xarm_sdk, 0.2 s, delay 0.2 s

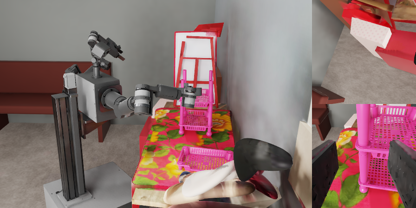R 438 -431 351, 53 76 -37, 82 -57 0, 40. L 484 407 438, 78 3 -63, -30 -86 -42, 86. Base. Head -47 33. Camera -755 -1816 947, 54 77 -34, 82 -58 0
right.set_servo_cartesian([437.7, -431.3, 351.5, -179.8, -68.3, 55.2])
right.set_gripper_position(393)
left.set_servo_cartesian([484.4, 407.2, 438.1, -146.2, -41.1, -43.4])
left.set_gripper_position(850)
base.move(0.0, 0.0, 0.0)
head.move(-46.9, 33.3)

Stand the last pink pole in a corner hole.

finish()
